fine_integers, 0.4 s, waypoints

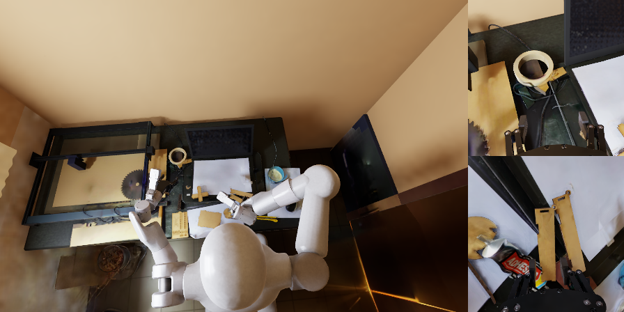R 321 -52 56, 41 0 -91, 78 -51 36, 33. L 460 323 148, 78 -24 -58, -27 -96 4, 71. Camera 63 2 1268, 41 -2 -91, -7 -100 -1
32118,-5221,5599,24996,14266,5375,3295,45984,32260,14807,26400,-3358,13456,7060

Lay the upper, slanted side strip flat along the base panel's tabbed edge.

33467,-5224,2947,24960,14314,5443,3394,45984,32260,14807,26400,-3358,13456,7060
